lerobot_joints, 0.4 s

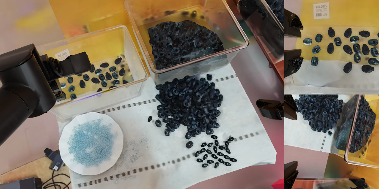R joints -37 -110 73 -138 -92 12 -23, 327 -375 175, 57 8 -82, 19 -98 4, 82. L joints -81 20 -109 -61 25 34 -37, 611 150 55, 29 -6 -96, -96 1 -29, 26. Camera 172 46 879, 35 -14 -92, -37 -93 0
{"right_j1.pos": -36.8, "right_j2.pos": -109.8, "right_j3.pos": 73.1, "right_j4.pos": -138.3, "right_j5.pos": -91.5, "right_j6.pos": 12.3, "right_j7.pos": -23.0, "right_grip.pos": 100, "left_j1.pos": -80.5, "left_j2.pos": 19.9, "left_j3.pos": -109.1, "left_j4.pos": -60.6, "left_j5.pos": 24.7, "left_j6.pos": 34.4, "left_j7.pos": -36.7, "left_grip.pos": 31}

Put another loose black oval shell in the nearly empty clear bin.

{"right_j1.pos": -36.8, "right_j2.pos": -109.8, "right_j3.pos": 73.1, "right_j4.pos": -138.3, "right_j5.pos": -91.5, "right_j6.pos": 12.3, "right_j7.pos": -23.0, "right_grip.pos": 100, "left_j1.pos": -90.0, "left_j2.pos": 29.6, "left_j3.pos": -99.2, "left_j4.pos": -84.4, "left_j5.pos": 37.8, "left_j6.pos": 59.3, "left_j7.pos": -32.9, "left_grip.pos": 32}
